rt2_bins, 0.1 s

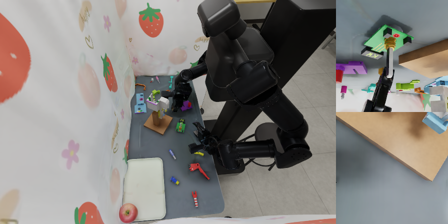R 219 -68 31, 26 1 -96, 0 -100 -1, 28. L 103 111 70, 32 -85 -42, 11 -40 91, 64. Camera 323 575 956, -5 -56 -83, -100 10 0

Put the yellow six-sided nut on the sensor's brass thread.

0 128 128 127 128 128 128 255 128 128 128 128 128 128 101
